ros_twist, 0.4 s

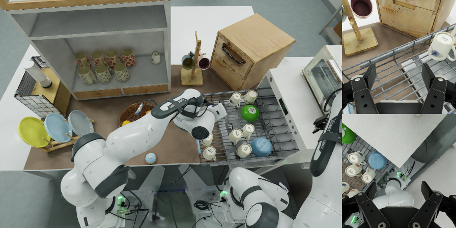R 137 -585 431, -1 0 -100, -73 -68 1, 88. L 458 -240 236, 77 -37 -52, -43 -90 -1, 70. Camera -89 18 1090, 49 -2 -87, -5 -100 0

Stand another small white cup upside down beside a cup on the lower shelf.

right_twist: {linear: {x: 0.000, y: 0.000, z: 0.000}, angular: {x: 0.00, y: 0.00, z: 0.00}}
right_gripper: {position: 0.088}
left_twist: {linear: {x: -0.029, y: -0.210, z: -0.058}, angular: {x: 0.00, y: 0.01, z: 0.00}}
left_gripper: {position: 0.070}
